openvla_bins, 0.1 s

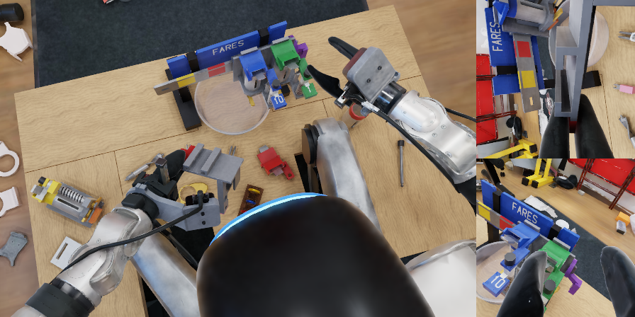R 132 -153 555, -67 -62 40, 64 -76 -12, 42. L -97 0 606, 36 -63 69, 0 73 68, 4. Camera 942, 0 -22 -97

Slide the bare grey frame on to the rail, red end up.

120 136 131 123 118 124 126 132 122 122 139 125 132 0
